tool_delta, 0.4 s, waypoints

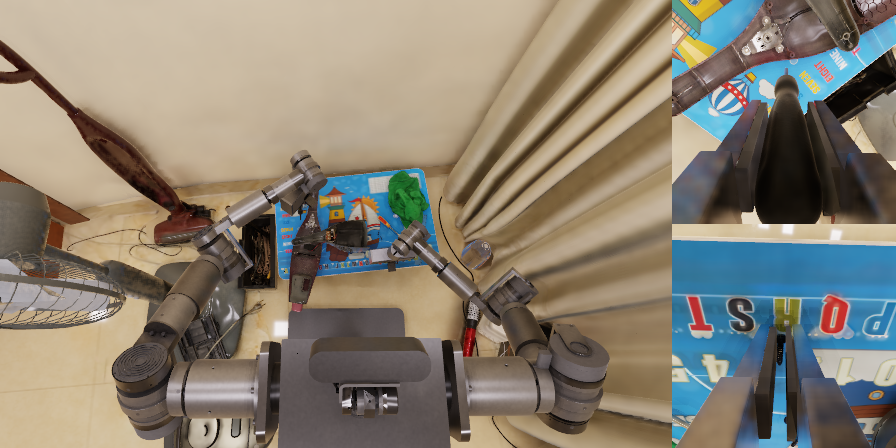R 188 1425 343, -1 99 14, -99 1 -12, 4. L -119 1229 481, -8 100 -4, -58 -8 -81, 17. Camera 1448, 0 95 32, 100 0 0

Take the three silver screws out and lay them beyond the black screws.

R500498498499501504496 L500500500500500500483
